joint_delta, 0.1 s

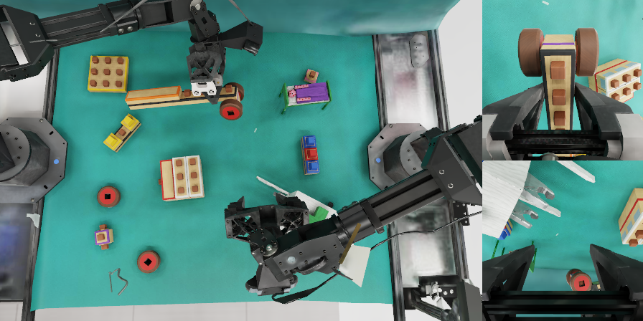R joints 28 17 1 -24 85 -63, -107 -86 153, 46 2 -89, -10 99 -3, 65. L joints 29 27 -11 -30 79 39, 136 13 132, -46 -18 -87, -89 9 45, 31. Camera -145 -12 826, 18 -5 -98, 0 -100 5

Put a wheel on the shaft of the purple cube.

R514498498504498504501 L482515475527495558469
